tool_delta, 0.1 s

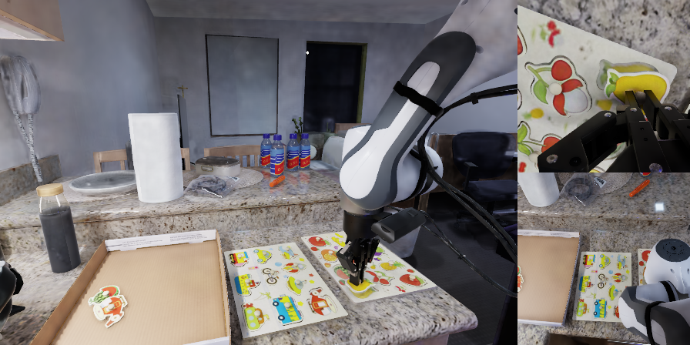R 225 378 503, 1 100 -3, -80 -1 -60, 12. Camera 413, 0 25 97, 100 0 0

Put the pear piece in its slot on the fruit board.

R505495506502498499488
